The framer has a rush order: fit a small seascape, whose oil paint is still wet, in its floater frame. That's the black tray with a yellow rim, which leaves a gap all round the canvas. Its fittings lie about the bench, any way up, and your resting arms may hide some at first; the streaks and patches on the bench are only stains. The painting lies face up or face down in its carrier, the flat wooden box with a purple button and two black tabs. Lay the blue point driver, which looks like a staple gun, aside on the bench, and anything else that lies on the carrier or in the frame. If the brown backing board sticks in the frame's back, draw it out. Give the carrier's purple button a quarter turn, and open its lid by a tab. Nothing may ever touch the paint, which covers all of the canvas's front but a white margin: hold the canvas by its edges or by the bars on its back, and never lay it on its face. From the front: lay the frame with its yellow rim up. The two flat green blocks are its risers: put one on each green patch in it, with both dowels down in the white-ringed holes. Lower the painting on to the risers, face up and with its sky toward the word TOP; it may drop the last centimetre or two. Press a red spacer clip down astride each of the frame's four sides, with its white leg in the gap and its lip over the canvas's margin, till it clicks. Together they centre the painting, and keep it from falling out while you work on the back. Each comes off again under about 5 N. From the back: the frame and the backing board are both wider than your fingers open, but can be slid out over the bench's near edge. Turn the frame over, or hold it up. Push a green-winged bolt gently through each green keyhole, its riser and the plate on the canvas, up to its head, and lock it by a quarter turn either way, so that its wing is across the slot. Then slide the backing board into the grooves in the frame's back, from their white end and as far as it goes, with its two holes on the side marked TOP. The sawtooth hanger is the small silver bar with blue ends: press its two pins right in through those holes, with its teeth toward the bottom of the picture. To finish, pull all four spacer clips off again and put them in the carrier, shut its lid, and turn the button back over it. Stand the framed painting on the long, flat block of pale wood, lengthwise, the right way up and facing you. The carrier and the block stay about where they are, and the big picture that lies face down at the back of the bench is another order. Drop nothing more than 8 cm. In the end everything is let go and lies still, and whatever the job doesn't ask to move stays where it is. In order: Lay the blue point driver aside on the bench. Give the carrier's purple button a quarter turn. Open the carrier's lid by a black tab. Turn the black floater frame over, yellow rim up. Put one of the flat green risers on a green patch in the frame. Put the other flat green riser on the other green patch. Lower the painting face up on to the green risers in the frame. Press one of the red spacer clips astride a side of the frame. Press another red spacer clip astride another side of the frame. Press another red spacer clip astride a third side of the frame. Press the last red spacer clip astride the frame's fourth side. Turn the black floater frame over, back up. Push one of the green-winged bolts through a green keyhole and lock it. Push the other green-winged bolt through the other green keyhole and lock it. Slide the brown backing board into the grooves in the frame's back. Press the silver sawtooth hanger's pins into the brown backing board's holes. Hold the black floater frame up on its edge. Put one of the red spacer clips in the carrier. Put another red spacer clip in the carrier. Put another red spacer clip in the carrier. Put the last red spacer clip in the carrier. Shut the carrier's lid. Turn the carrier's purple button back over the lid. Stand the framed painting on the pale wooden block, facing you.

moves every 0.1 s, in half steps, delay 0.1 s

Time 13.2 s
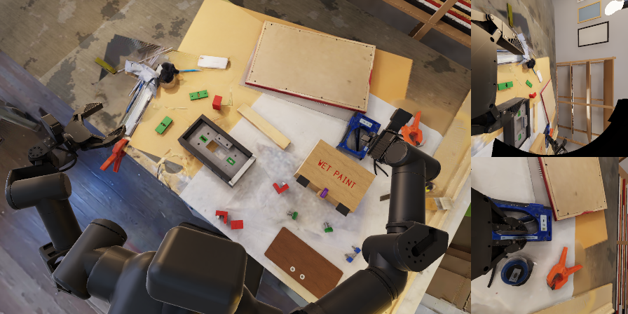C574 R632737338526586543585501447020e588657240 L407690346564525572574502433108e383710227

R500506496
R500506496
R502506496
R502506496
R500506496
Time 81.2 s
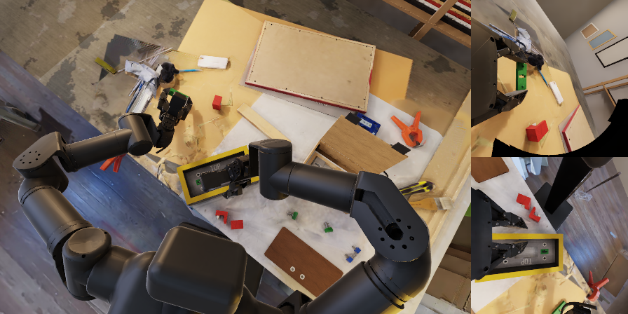C574 R489721287468594489467500594035e567611251 L444729383509547588584543468075e371669286

L500488468491528523490
L498488468491528523490
L498492464488528525490
L500490464491528523490
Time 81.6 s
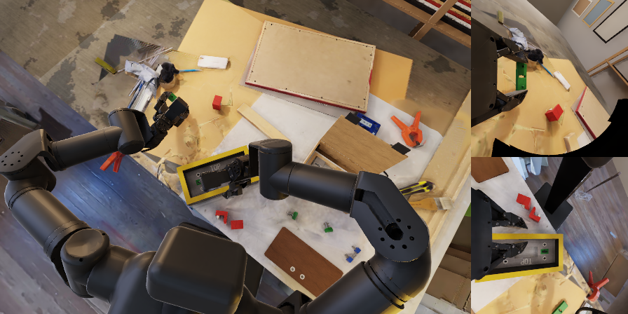C574 R489721287468594489467500594035e567611251 L445729375518558579566553447075e368663285

L498490464491526523490
L498494462490526525490
L500492464491528523490
L500492462489528523490
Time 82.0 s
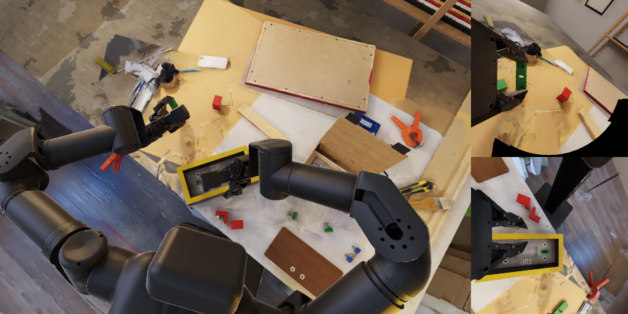C574 R489721287468594489467500594035e567611251 L445729368521567571546557432075e366659285

L498492464491526523490
L500492464491528523490
L498496462490528525490
L498494462491528523490
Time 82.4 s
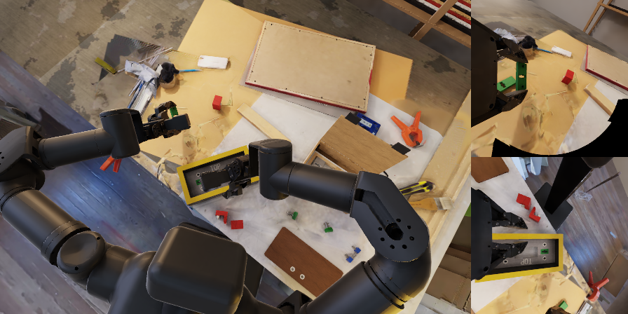C574 R489721287468594489467500594035e567611251 L444729359522578559517556419075e366655285

L502496460489528523490
L498496462488526525490
L502498462491528523490
L502500462491528523490
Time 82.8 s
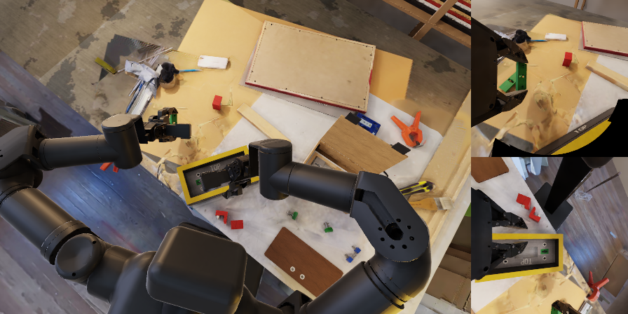C574 R489721287468594489467500594035e567611251 L444729352518586548493550414075e366653286

L500504462489528523490
L504504466489528523490
L500508468489528523490
L502510470489530523490
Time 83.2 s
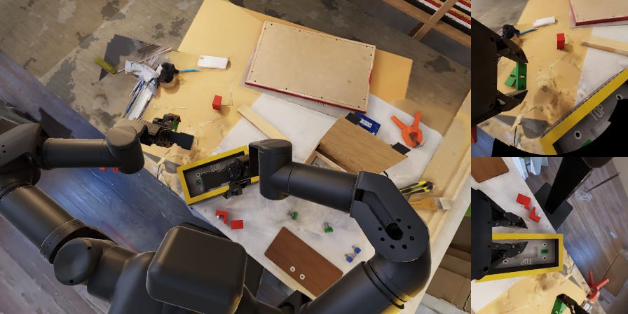C574 R489721287468594489467500594035e567611251 L444730344511592537467539414075e367650287

L498512474488528525490
L499516478488528525490
L501518480491528523490
L499516484491524521490
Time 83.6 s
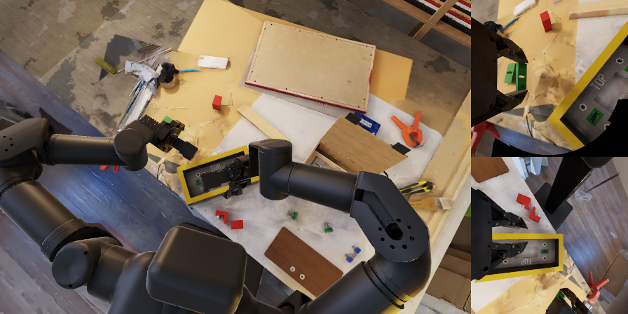C574 R489721287468594489467500594035e567611251 L443734337499596526441521422075e371648291

L499514486491520519490
L500512492493518516490
L500506496498510508490
L500504498498506506490
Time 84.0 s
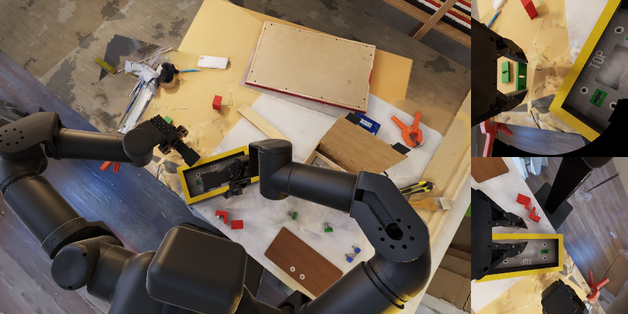C574 R489721287468594489467500594035e567611251 L443736335491597522431510429075e375647294

L500506494498510508490
L502506494498512508490
L500506494496510508490
L500506496496510508490
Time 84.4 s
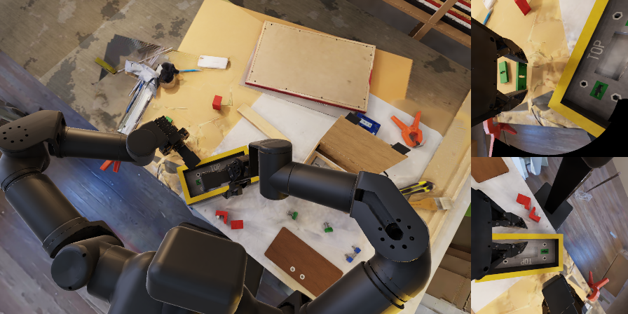C574 R489721287468594489467500594035e567611251 L443738333487597519425503434075e376646296

L500504496498508508490
hold
hold
hold
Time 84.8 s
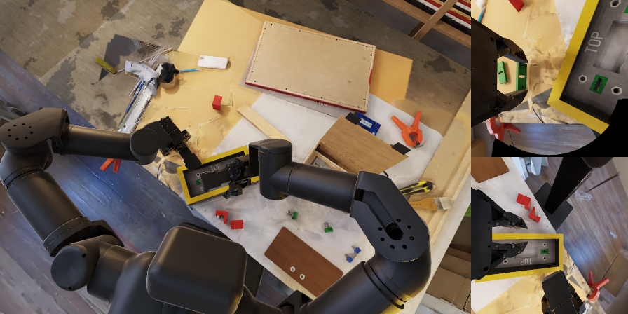C574 R489721287468594489467500594035e567611251 L443739332484597518423500436075e378646297

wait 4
L500504500
L500508500
L498512498498500498490
L498510498
L498508498
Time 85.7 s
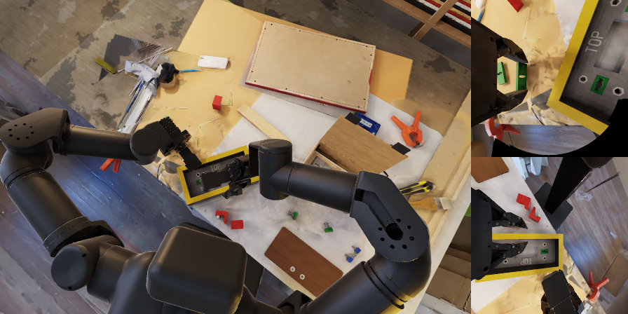C574 R489721287468594489467500594035e567611251 L443740332485597518423500437075e378646297

L498506500
L498506498
L500506498
L500506498
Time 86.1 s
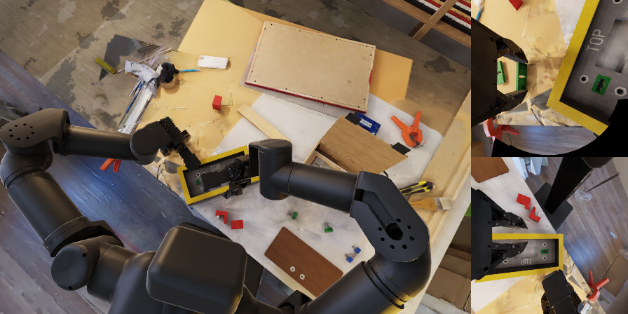C574 R489721287468594489467500594035e567611251 L443741332485597518423500436075e378647297

L500506498
L500500500
hold
L500498500
hold
L500500500500500500521
L500500498500500500521
L500500498500500500519
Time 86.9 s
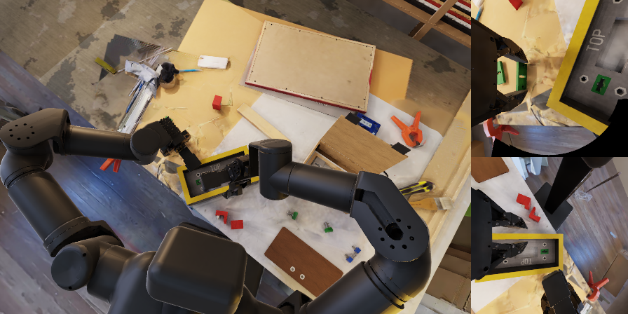C574 R489721287468594489467500594035e567611251 L443741332485597518423500436087e378647297

L500500498500500500509
hold
hold
hold
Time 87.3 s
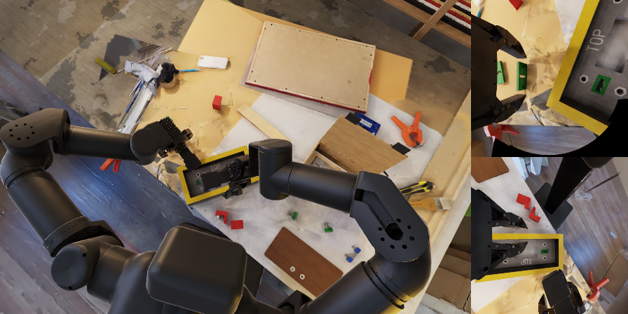C574 R489721287468594489467500594035e567611251 L443741332485597518423500436096e377646296

hold
L502470498
L504438494498500498500
L504448502487500485500
L502472508475500476500
L493486516473496474500
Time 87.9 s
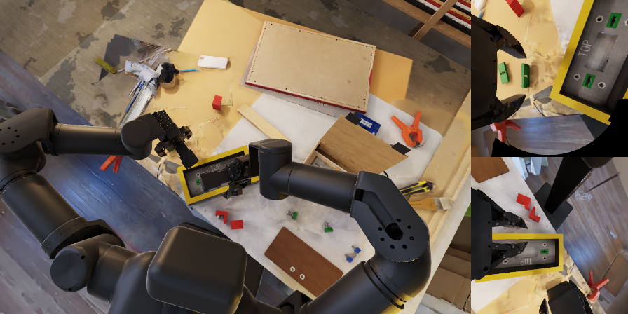C574 R489721287468594489467500594035e567611251 L443733330493600507422499438096e374644293

L495492516473496474500
L491498513471498476500
L491500513471498476500
L491502513471496476500
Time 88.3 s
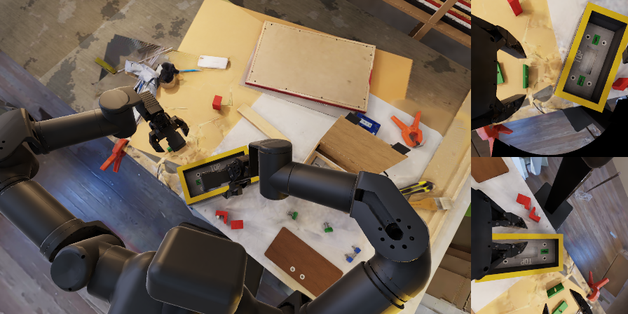C574 R489721287468594489467500594035e567611251 L443732332511598485422500438096e370645291

L491502511471496476500
L493504512471498476500
L493506512471498476500
L491506511471498476500
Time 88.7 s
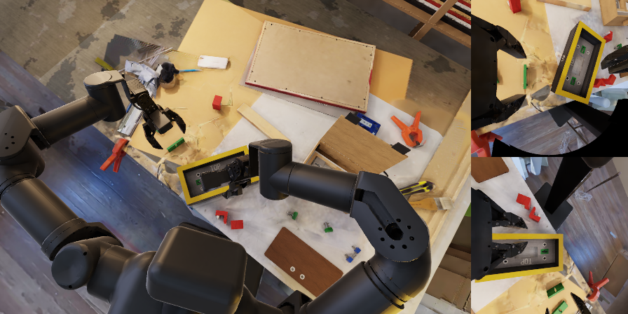C574 R489721287468594489467500594035e567611251 L443731333529589464422500437096e374649293

L491506510471498478500
L491508510469498478500
L493508510469500476500
L494512508485498487500
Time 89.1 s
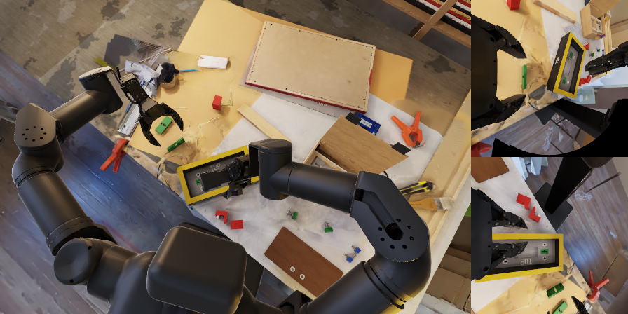C574 R489721287468594489467500594035e567611251 L442731334544572445422500438096e381655298

L496512504
hold
hold
hold
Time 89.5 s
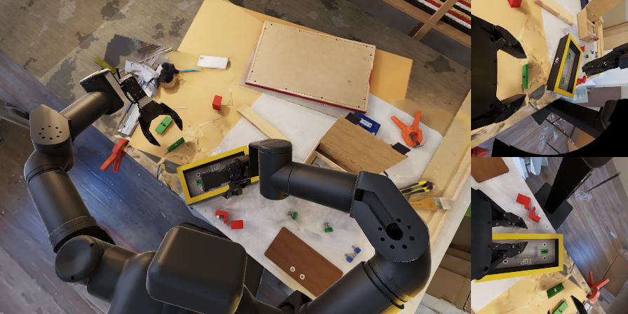C574 R489721287468594489467500594035e567611251 L441732334545571445422500437096e384659300

L502512498
L506524494
L507526490
L507520490
L504516492
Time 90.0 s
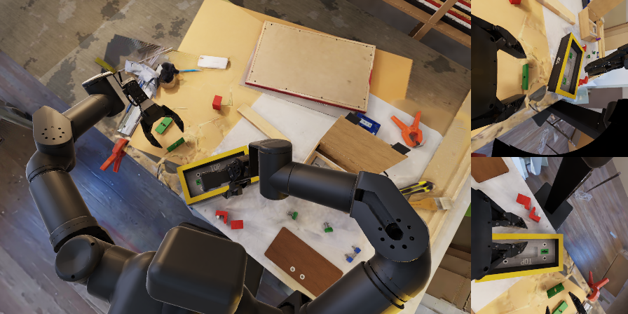C574 R489721287468594489467500594035e567611251 L442736334545571446423501437096e384660300

L504514494
L504514494
L504514494498502500500
L502512494
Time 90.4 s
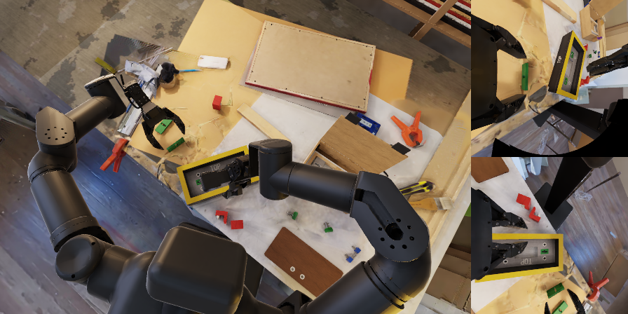C574 R489721287468594489467500594035e567611251 L443739332545570445422500437096e385661300

L504512496
L502506498
L502502498500500500460
L502502500500500500460
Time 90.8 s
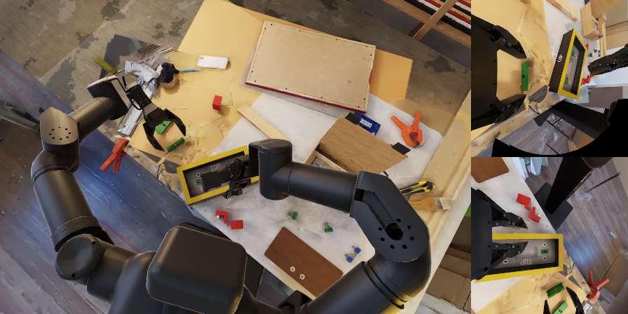C574 R489721287468594489467500594035e567611251 L443740332545570445422500437089e386662300

L500502500500500500460
L500500500500500500460
L500500500500500500460
L500500500500500500460
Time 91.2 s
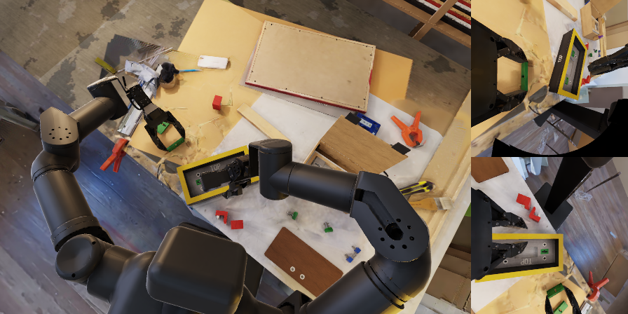C574 R489721287468594489467500594035e567611251 L443740332545570445422500437076e386662300

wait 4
L500468502502500502490
L502436504504502502490
L503438518520506505490
L506460530533510512490
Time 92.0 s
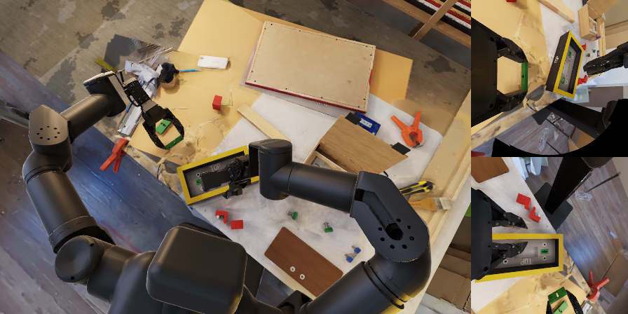C574 R489721287468594489467500594035e567611251 L443733333541575448421501439076e382656299

L508470535535510514490
L508476537535510514490
L508482541533510514490
L509486545533510514490
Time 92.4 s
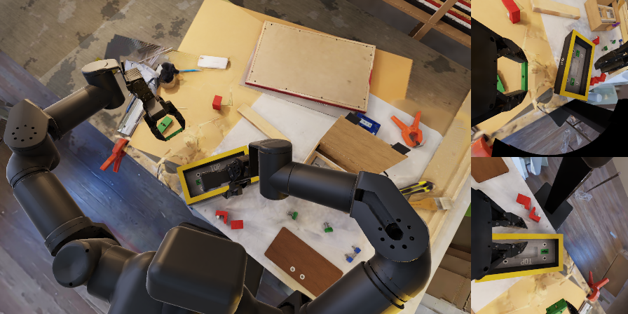C574 R489721287468594489467500594035e567611251 L444729341528590467416506446076e379649298

L511490551535510514490
L515490553535512512490
L515492555535512514490
L515494555533510514490
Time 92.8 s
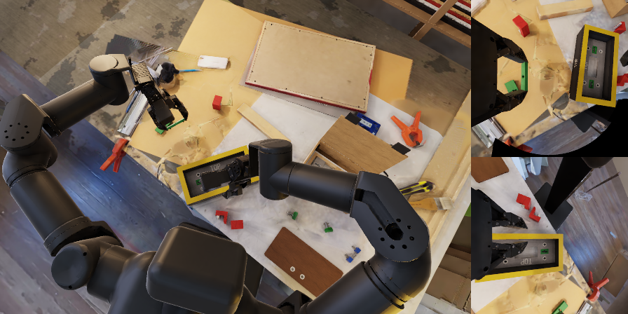C574 R489721287468594489467500594035e567611251 L445728353516598491412510454076e380645298

L517496555533510514490
L513498557535510514490
L513498555533512514490
L513498553533512516490
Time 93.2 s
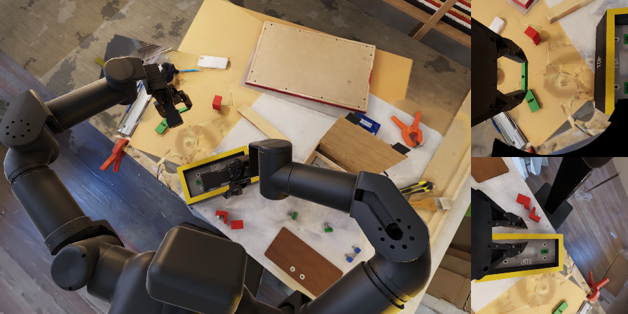C574 R489721287468594489467500594035e567611251 L447727364506599513408511462076e382643300

L515502551533510516490
L515506549533510514490
L511514545533510514490
L510524539533510516490
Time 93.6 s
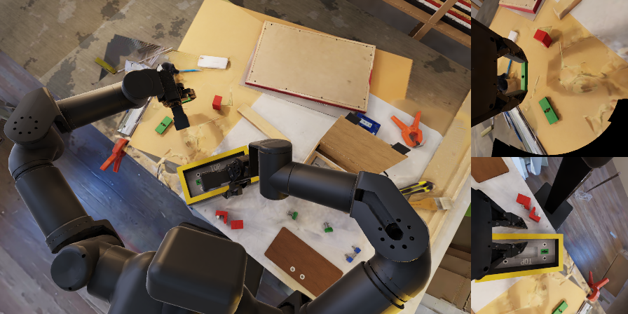C574 R489721287468594489467500594035e567611251 L448727378496591542404508473076e386644302

L508534529529510516490
L509538519523510513490
L505534512517508509490
L506528508514506507490
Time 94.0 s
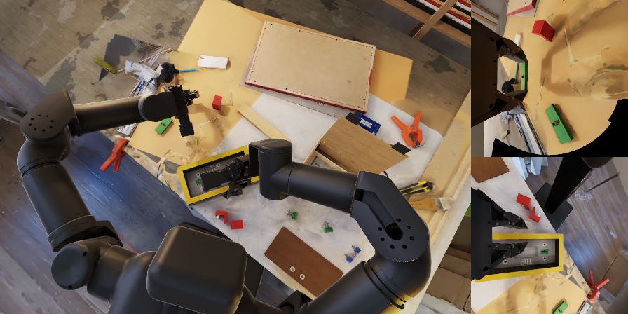C574 R489721287468594489467500594035e567611251 L450733384491580559402504480076e389647304

L504524506512504507490
L504520504510504507490
L502516502508502504490
L502514502506502502490
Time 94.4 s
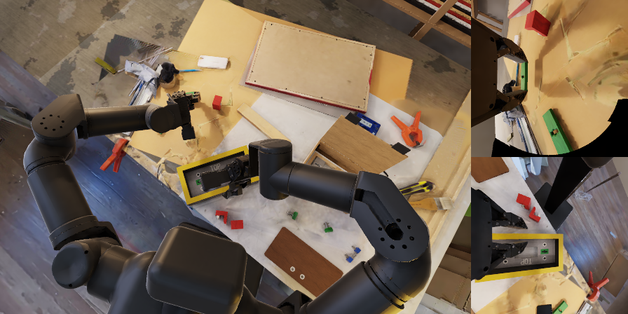C574 R489721287468594489467500594035e567611251 L450736386489575566402502482076e391649304

L504514502506502502490
L504512504506502504490
L502514504506502504490
L500510502
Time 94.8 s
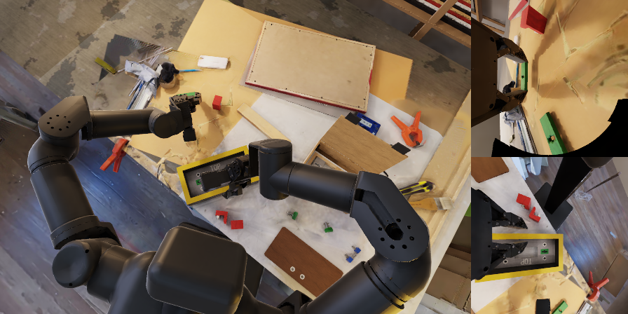C574 R489721287468594489467500594035e567611251 L450738387489572569401500484076e392651305

L500508498
hold
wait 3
L500504500502502502490
L498508500
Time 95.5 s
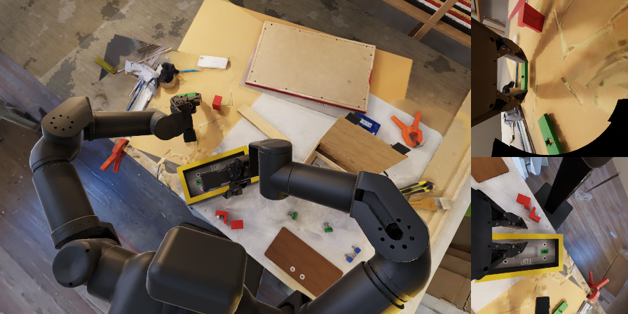C574 R489721287468594489467500594035e567611251 L451739388489570570401500484076e392652305

L496512498504502502490
L498508500
L500510496
L502506498
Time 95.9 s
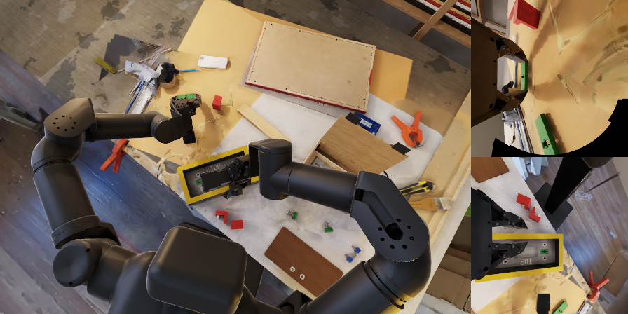C574 R489721287468594489467500594035e567611251 L450741387488569571401499485076e393653305

L500508500
L500508500
L498508498
L500500500
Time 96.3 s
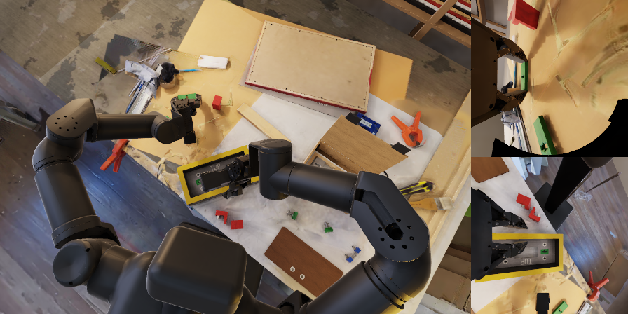C574 R489721287468594489467500594035e567611251 L450741388489569572401499485076e393653305

hold
hold
hold
hold
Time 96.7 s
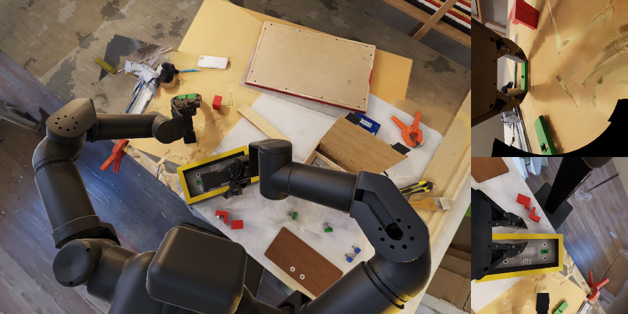C574 R489721287468594489467500594035e567611251 L450741388489569572401499485076e393653305

L500500500500500500521
L500500500502500500521
L500500500502500500519
L500502498500500500509
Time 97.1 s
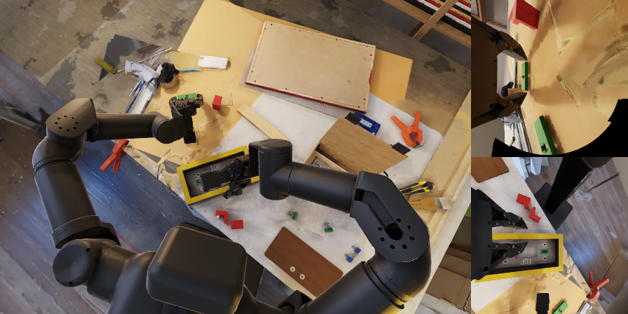C574 R489721287468594489467500594035e567611251 L450741388489568572401499485094e393653305

hold
hold
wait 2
L503476488
L503452478
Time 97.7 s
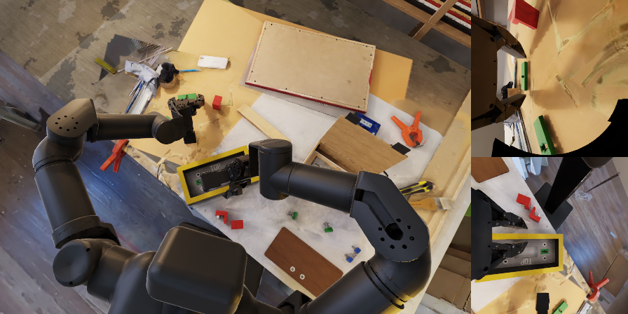C574 R489721287468594489467500594035e567611251 L450741387488569572401499485096e392652305

L503420484
L503402490
L504392500502500498460
L502394504502500498460
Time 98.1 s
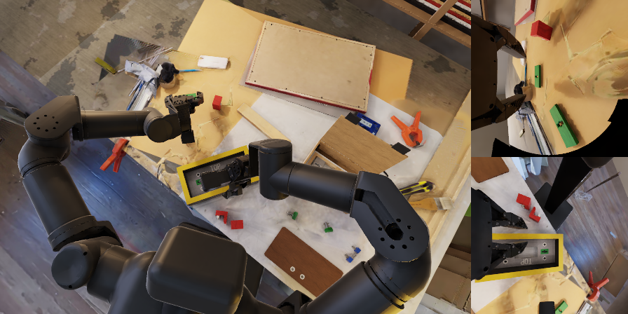C574 R489721287468594489467500594035e567611251 L451723383488569571401498485090e387645303

L500392506502500498463
L500394506502500498481
L502392508504500498493
L500392506
